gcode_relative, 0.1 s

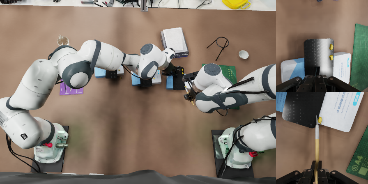R 227 -289 60, -4 -2 -100, 30 -96 0, 7. L 393 -205 45, 0 -58 -82, 0 -82 58, 1. Camera -150 25 1118, 36 1 -93, 3 -100 0

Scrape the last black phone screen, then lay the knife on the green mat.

T1 G91 G1 X0.7 Y-0.4 Z1.3 A0.0 B-0.2 C-0.7 S0.0
T2 G91 G1 X0.0 Y0.0 Z0.0 A0.0 B0.0 C0.0 S0.2
